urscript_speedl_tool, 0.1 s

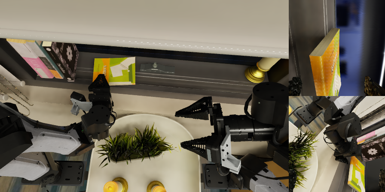R 94 444 114, -94 33 4, -23 -75 62, 93. L -146 582 316, -6 14 99, 3 -99 14, 74. Camera 708, 0 91 42, 100 0 0

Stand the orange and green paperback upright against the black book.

speedl(in_tool([-0.221, -0.143, 0.150, 0.43, -0.19, 0.87]), a=5) # right
rq_move(1) # right
speedl(in_tool([0.005, -0.001, 0.037, 0.00, 0.00, 0.00]), a=5) # left
rq_move(52) # left
